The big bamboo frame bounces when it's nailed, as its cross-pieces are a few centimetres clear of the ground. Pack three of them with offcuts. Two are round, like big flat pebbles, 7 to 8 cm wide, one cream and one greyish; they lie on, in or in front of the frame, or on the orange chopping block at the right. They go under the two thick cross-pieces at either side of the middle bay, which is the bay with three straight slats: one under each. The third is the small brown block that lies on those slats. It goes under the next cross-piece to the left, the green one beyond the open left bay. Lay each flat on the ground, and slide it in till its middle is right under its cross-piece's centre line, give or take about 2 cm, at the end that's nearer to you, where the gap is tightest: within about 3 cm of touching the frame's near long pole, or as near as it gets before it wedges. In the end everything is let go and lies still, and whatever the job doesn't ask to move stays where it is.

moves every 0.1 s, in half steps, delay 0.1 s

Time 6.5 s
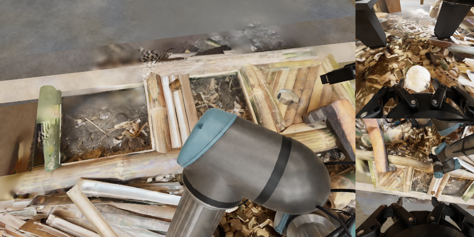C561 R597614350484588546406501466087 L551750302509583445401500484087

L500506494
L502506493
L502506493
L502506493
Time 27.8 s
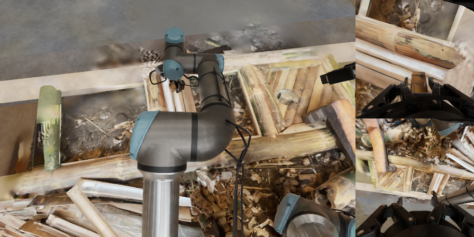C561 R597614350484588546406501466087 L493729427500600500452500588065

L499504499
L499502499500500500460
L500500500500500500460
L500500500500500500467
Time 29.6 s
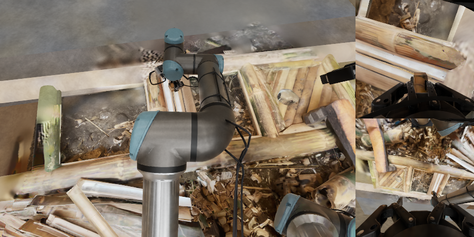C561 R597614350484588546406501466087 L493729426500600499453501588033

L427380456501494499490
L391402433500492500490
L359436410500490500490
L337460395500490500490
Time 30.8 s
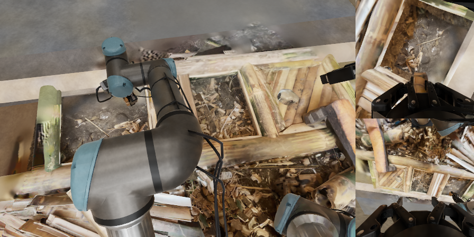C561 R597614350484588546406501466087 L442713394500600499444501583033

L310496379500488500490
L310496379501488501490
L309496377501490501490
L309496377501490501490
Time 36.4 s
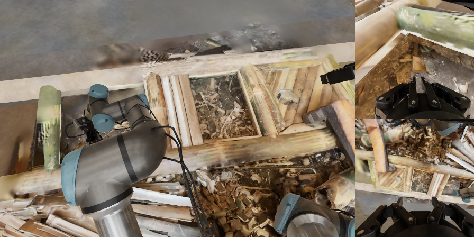C561 R597614350484588546406501466087 L391755364465588469433500575019

hold
hold
hold
hold
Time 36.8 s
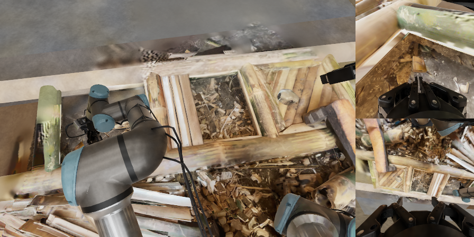C561 R597614350484588546406501466087 L391755364465588469433500575008

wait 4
L492500491497500503500
L484502482496500504500
L475502477493500507500
L470504471490500510500
L460506460484500518500
L452504454478500523500
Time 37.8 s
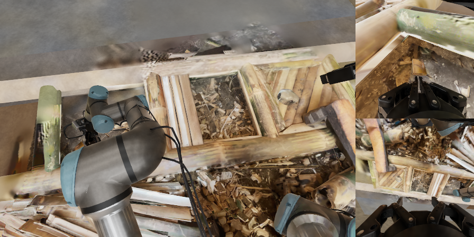C561 R597614350484588546406501466087 L389755362463587467433500575008

L444502449475500529500
L438500445472500532500
L437500444471500533500
L435498443469500534500
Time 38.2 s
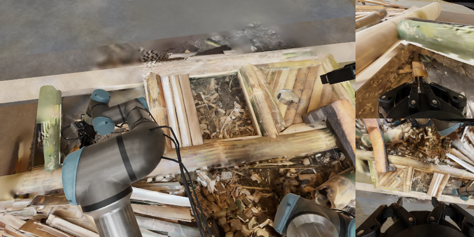C561 R597614350484588546406501466087 L382756356454578459433500575008

L434498444469500534500
L434498444469500534500
L434498444471500533500
L434498444471502533500
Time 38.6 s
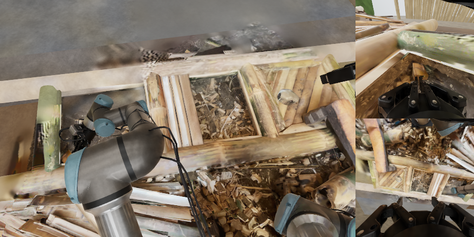C561 R597614350484588546406501466087 L375756349444565449433500574008

L441498448473502530500
L446498454475502529500
L456498462481500523500
L463498469485500516500
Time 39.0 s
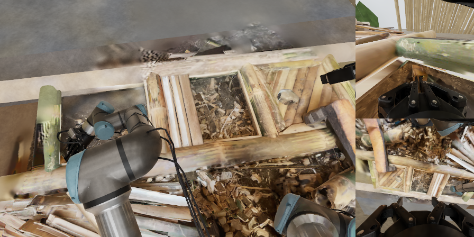C561 R597614350484588546406501466087 L367755342436551443434500575008

L470500473490500512500
L473500476491500511500
L475500479493500510500
L475500479494500508500
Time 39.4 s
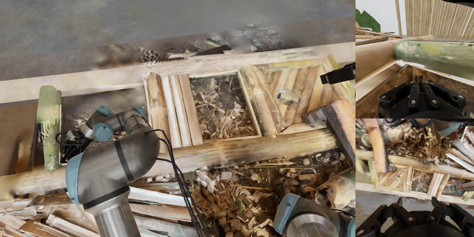C561 R597614350484588546406501466087 L364755339433545440434500575008

L482500484494500505500
L488500490
L493500496
L496500498
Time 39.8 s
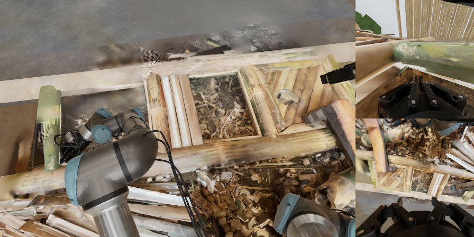C561 R597614350484588546406501466087 L361755337432541439434500575008

hold
hold
hold
hold
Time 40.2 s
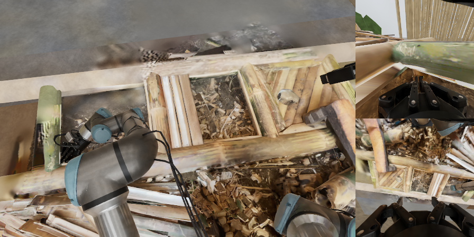C561 R597614350484588546406501466087 L361755337432541439434501575008

R509524516496498498500 L519500518507500493500
R517550530494498497500 L540500534515500486500
R533594559487496495500 L558492550523500475500
R544630582482494492500 L569482562531500466500
R553658598478492491500 L575462569544500451500
R560674608476492489500 L580446574555500438500
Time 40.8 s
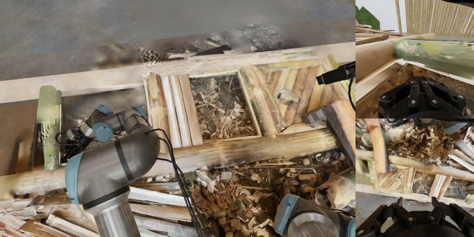C561 R600623356485590542406501465087 L366755341436551442433500574008

R561684613475490488500 L575410569563502430500
R563688614475490488500 L569378565569502425500
R562692617475490488500 L555338553569502425540
R562694617473490489500 L542308543570502426540
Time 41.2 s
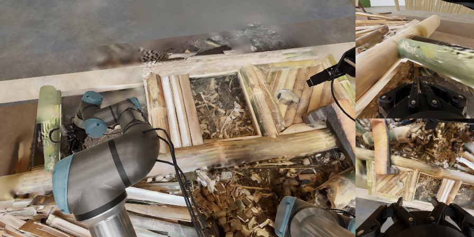C561 R608644370488594532408501461087 L375747349455579458433501574008

R564694618473492489500 L531298531563502433540
R565694617473492489500 L520300522557502441540
R565690620475492488500 L515328513546502452540
R565692620475490488500 L508356509537502463540
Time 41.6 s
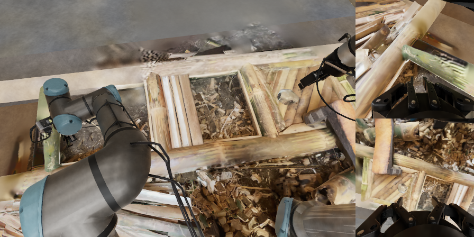C561 R616667384491597521409501458087 L379725353481596481433501574040

R564692618475490488500 L505398506523502475540
R564692618472490488500 L503434503515500486540
R560682608473490489500 L503460503509500492533
R556674601475490488500 L501478501504500496520
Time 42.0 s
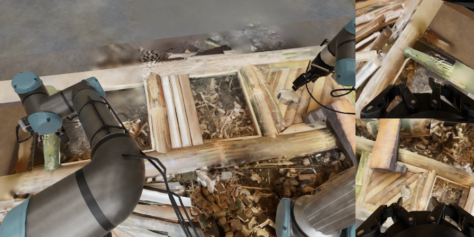C561 R623690399496599510411501454087 L380712353493599492433501575074

R548664587481492491500 L500486503503500497506
R541656576488496492500 L500490503
R530636559493498496500 L500492503
R524616546 L501494501
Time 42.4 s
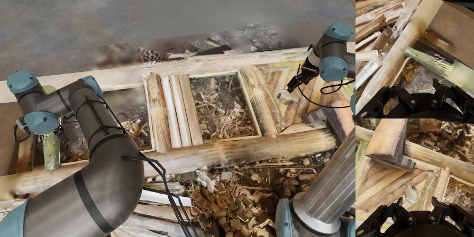C561 R629707409499600501413500451087 L380710353494600493433501574087

R516582529
R511552517
R505528509
R504514504
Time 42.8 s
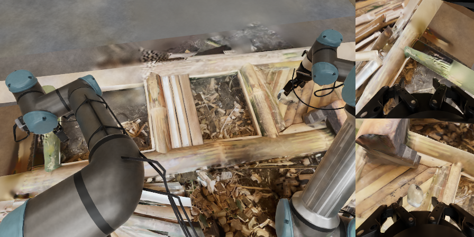C561 R632720414500600500413500451087 L380709354494600494433501575087

R503508503 L500504500
R501504501 L500504500
hold
hold
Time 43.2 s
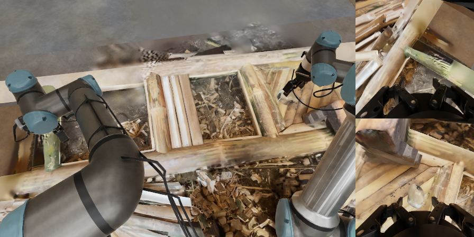C561 R632722414500600500413500451087 L380709354494600494433501575087

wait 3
R500510500500508500493
R499522501500514500493
R499532501500518500493
R497542500499518501490
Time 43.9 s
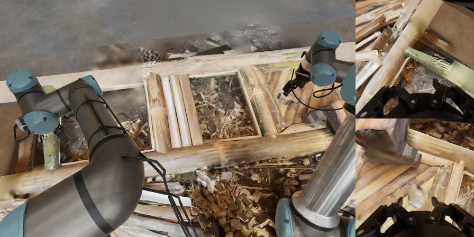C561 R632723414500600500412500453085 L380709354494600494433501575087

R499546499499514501500
R497548497499510501500
R499548499
R499550499
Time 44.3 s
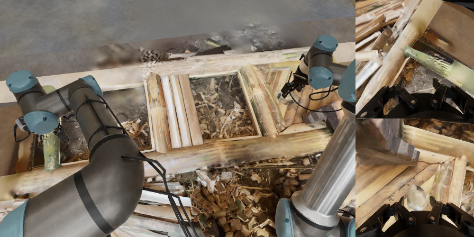C561 R632727415500600500409500458079 L380710354494600494433501575087

R499548499
R499548499
R499536499
R497526497
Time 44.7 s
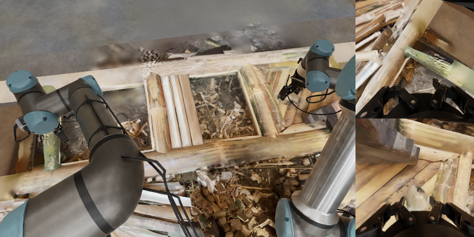C561 R632733415500600500409500460077 L380709354494600494433501575087

R497516497500500500460
R497510497500500500460
R499506499500500500460
R499504499
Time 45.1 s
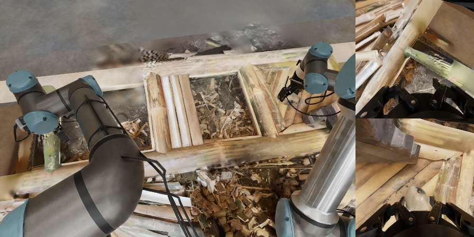C561 R632735415500600500408500460073 L380709354494600494433501575087

R499502499500500500460
R499502499500500500460
R499502499500500500460
R499502499500500500460
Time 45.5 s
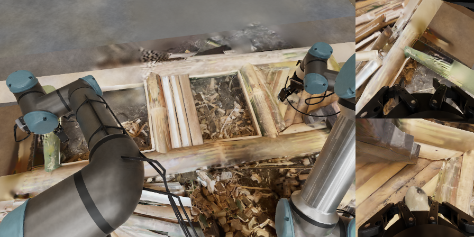C561 R632735415500600500408500460065 L380709354494600494433501575087

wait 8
R499472499500498500490
R499442499500496500490
R486398494499494501490
R473362492500490500490
R438366481500476500490
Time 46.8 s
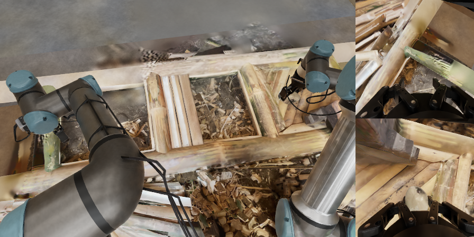C561 R631730414500600499409500459065 L380709354494600494433501575087

R405384468500460500490
R362418451500446500490
R330450437500438500490
R307470428501432501490
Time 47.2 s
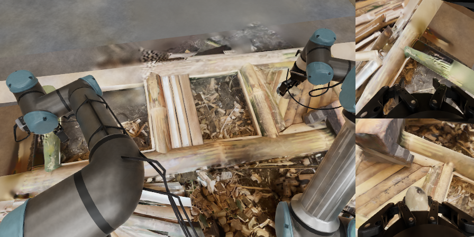C561 R621717411500600499416500446065 L380709354494600494433501575087

R293484422501430501490
R288490422501428501490
R283492420501428501490
R292506421501424499490
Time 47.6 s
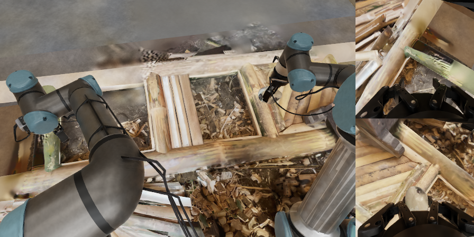C561 R597715402500600499434499425065 L380709354494600494433501575087

R300518424501420499490
R337558433501434499490
R370592443500450500490
R421634456500466500490
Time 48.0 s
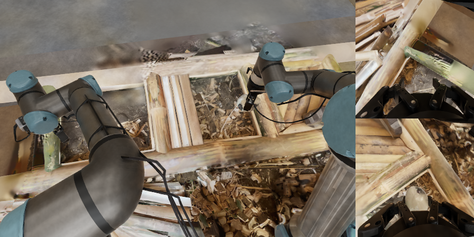C561 R573717393500600500460500408065 L380709354494600494433501575087

R460660469500476500490
R487662480500484500490
R503654486500486500490
R507628490500490500490
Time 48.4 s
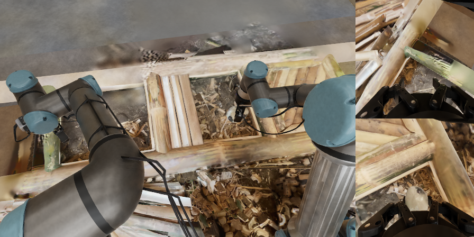C561 R566732389500600500471500404065 L380709354494600494433501575087

R509604495500494500490
R509584497
R506570497
R504562499
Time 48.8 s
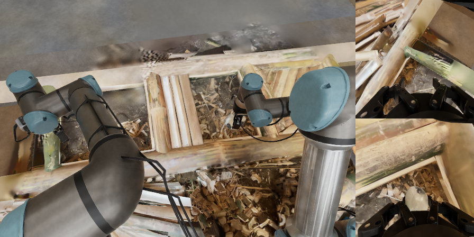C561 R567749388500600500475500403065 L380709354494600494433501575087

R503558500
R503542500
R501528501
R501514504
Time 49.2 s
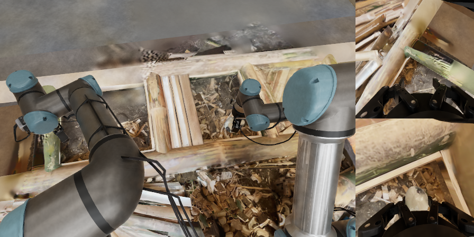C561 R568756387500600499475500403065 L380709354494600494433501575087

R501506504
R501502504
hold
hold
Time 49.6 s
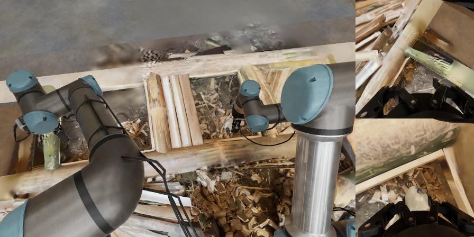C561 R568757388500600500475500403065 L380709354494600494433501575087

hold
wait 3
R499498499500500500522
R499498499500500500522
R499498499500500500522
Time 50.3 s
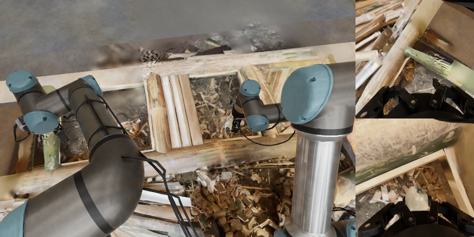C561 R568757388500600500475500403065 L380709354494600494433501575087

R499498499500500500522
R499498499500500500522
R499500499500500500506
hold
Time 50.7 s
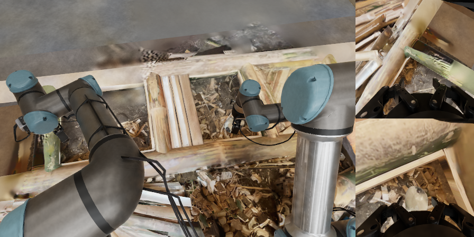C561 R568757388500600500475500403087 L380709354494600494433501575087

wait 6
R480500505495500483500
R460498510490500463500
R437498518485498443500
R420496520481498427500
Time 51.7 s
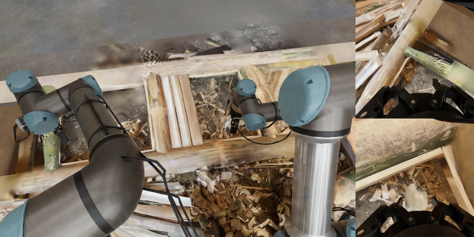C561 R566757388506600498475500403087 L380709354494600494433501575087

R419494521481498427500
R420492520483498429500
R442492514488498449460
R461494509493500466460
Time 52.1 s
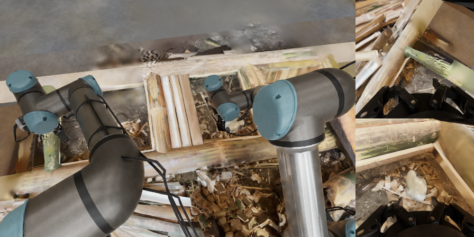C561 R556757391535593490475499403087 L380709354494600494433501575087

R479496504495500480460
R490498501499500490490
R496500501499500496460
R497500500500500497466
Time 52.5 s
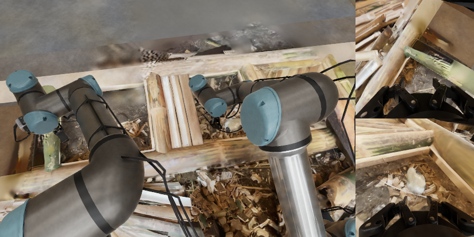C561 R553756392545589488475500403055 L380709354494600494433501575087

R500502500499500499480
R500502500500500500481
R500502500500500500487
hold
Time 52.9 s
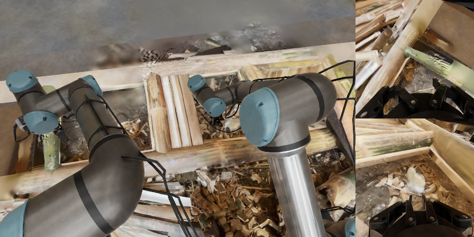C561 R553756392546588488475500403032 L380709354494600494433501575087

hold
hold
hold
hold
hold
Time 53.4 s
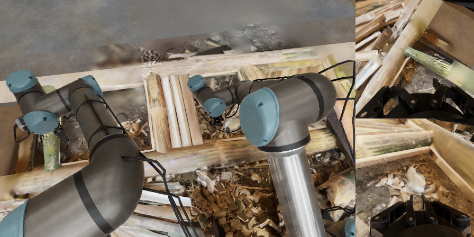C561 R553756392546588488475500403028 L380709354494600494433501575087

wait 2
R513500496499500496500
R524502494499500493500
R539502491496500487500
R550502489495500483500
R564502484492500474500
R576502481493500469500
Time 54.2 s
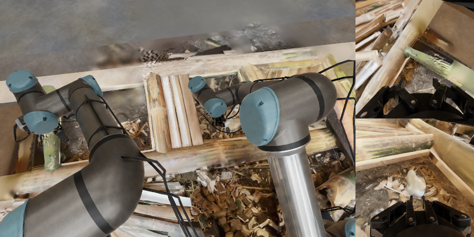C561 R556756391549586487475500403028 L380709354494600494433501575087

R584502479491500464500
R590500479490500460500
R591498478490500460500
R593498479490500460500
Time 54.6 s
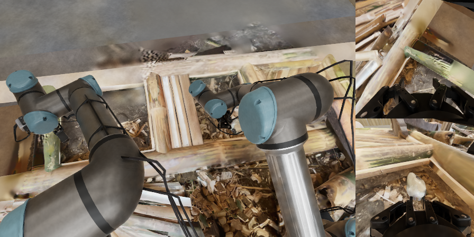C561 R565756388559579485475500403028 L380709354494600494433501575087

R593498479490500460500
R591496481490500460500
R584498482490500463500
R577496483491500467500
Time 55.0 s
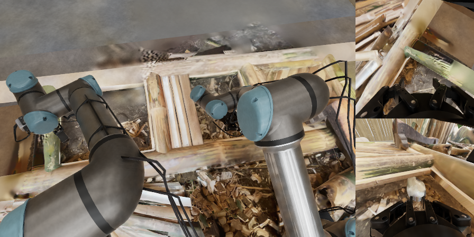C561 R577756385573566481475500403028 L380709354494600494433501575087

R563498485492500474500
R550498486495500480500
R542500486498500486500
R536500486498500489500
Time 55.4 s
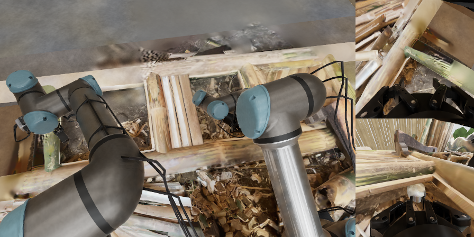C561 R585756383580556479475499403028 L380709354494600494433501575087

R535500484499500490500
R533500486497500491500
R524500488499500493500
R517500492
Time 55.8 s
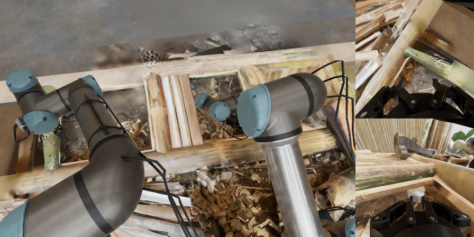C561 R589756382582553479475500403028 L380709354494600494433501575087

R510500496
R506500497
R504500499
hold
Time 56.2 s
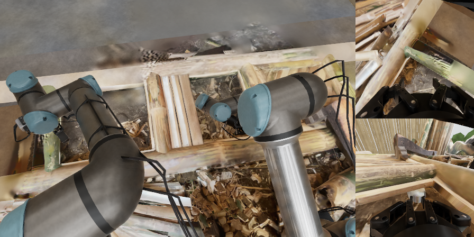C561 R591756381583552479475500403028 L380709354494600494433501575087

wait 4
R476500506501500510500
R451500512504500519500
R427492519507500531500
R407480526511500541500
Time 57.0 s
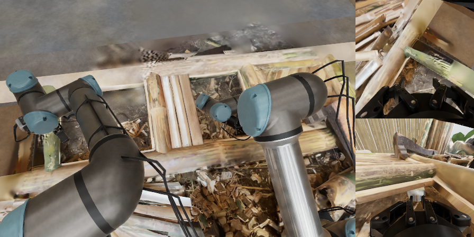C561 R589756381582554478475499403028 L380709354494600494433501575087

R393454532516500556500
R383432533519500567500
R394394530521498579500
R409362525522498586500
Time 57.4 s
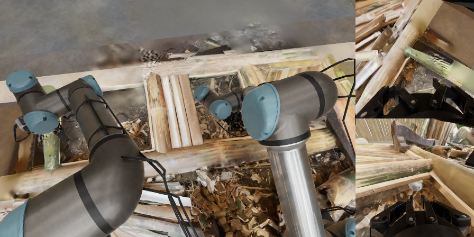C561 R577752384568570481474499403028 L380709354494600494433501575087

R431330520524498587540
R449308515525498589540
R464308511523498580540
R477314508520498571540
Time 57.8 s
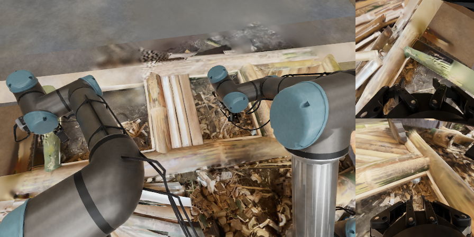C561 R568734386539591489474499403033 L380709354494600494433501575087

R486344505518498557540
R490372504514500544535
R494412503509500530520
R496444501506500519520
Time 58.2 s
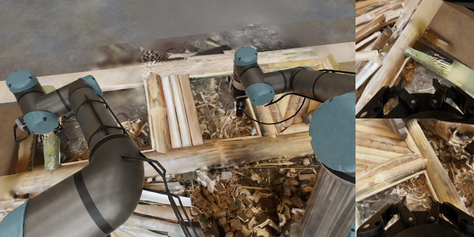C561 R566717387516599495475499403068 L380709354494600494433501575087

R497468503504500510514
R499482501
R499490501
R499492501
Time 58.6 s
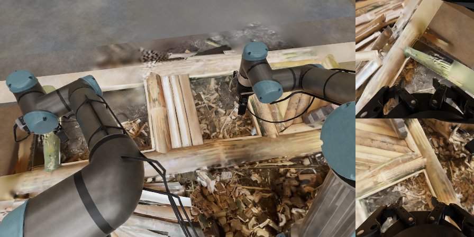C561 R566710387509600497475499403087 L380709354494600494433501575087

R499494501
hold
hold
hold
